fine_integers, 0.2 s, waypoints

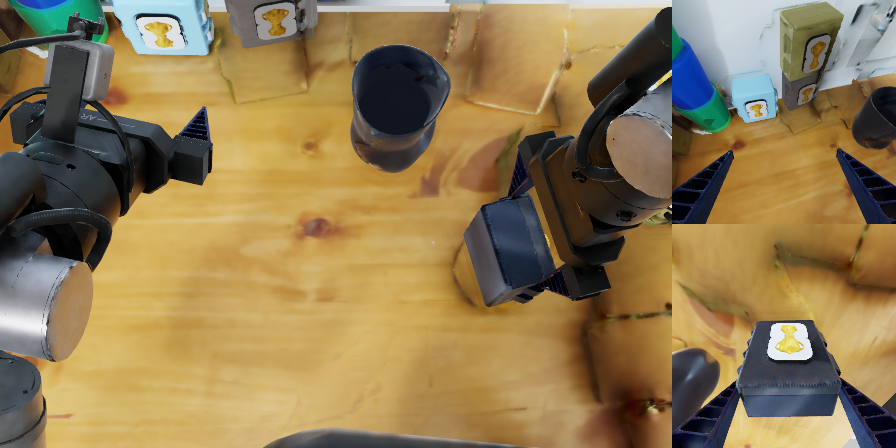R 369 -166 121, -4 13 -99, -94 -34 0, 90. L 439 209 222, 79 -14 -59, -15 -99 3, 103. Camera 144 13 926, 27 2 -96, 8 -100 0
36873,-16599,12084,-25032,17474,1716,8967,43915,20868,22153,27133,-1909,13711,10340

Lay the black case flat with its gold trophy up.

38325,-15975,12084,-27286,14146,1934,4945,43915,20868,22153,27133,-1909,13711,10340
